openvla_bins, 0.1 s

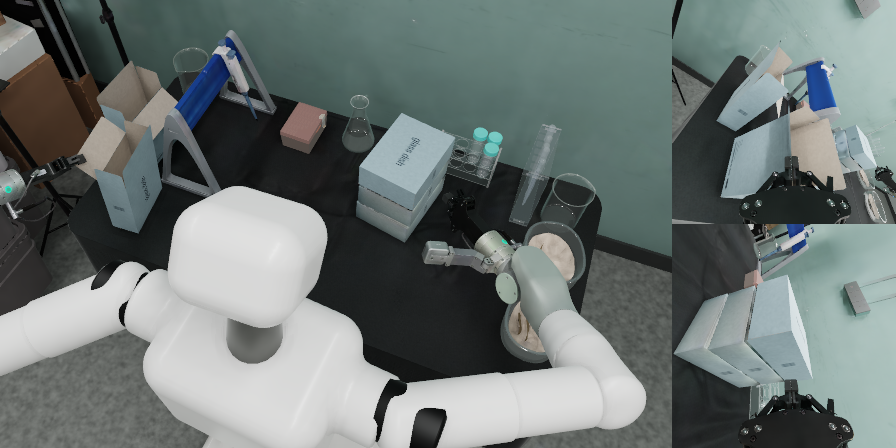R 239 -54 1323, -44 -65 61, 16 -73 -66, 0. L -536 -134 1299, 59 -39 71, 68 -24 -69, 1. Camera 1255, 0 -55 -83

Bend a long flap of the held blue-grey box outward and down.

128 128 128 128 128 128 0 132 129 127 128 129 129 0
